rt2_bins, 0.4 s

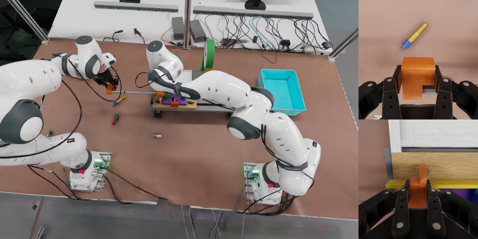R 444 116 201, 6 0 -100, 4 -100 1, 27. L 428 423 203, -1 0 -100, 4 -100 0, 45. Camera -163 -22 1113, 41 2 -91, 7 -100 1

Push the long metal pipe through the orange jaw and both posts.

0 128 128 129 128 128 128 254 129 130 128 127 128 128 241
